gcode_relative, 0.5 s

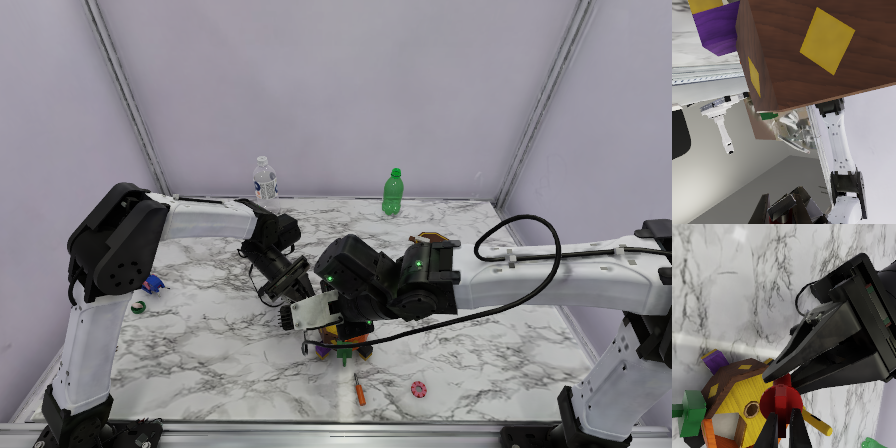R 174 14 174, 45 47 -76, 78 21 60, 5. L 202 35 133, -61 -72 -32, 68 -69 26, 15. Camera -174 1 659, 77 -1 -64, 0 -100 1

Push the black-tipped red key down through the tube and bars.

T1 G91 G1 X0.0 Y-1.1 Z-1.7 A-0.3 B0.0 C-0.1 S0.0
T2 G91 G1 X-0.1 Y-0.1 Z0.3 A0.0 B0.0 C0.0 S34.0
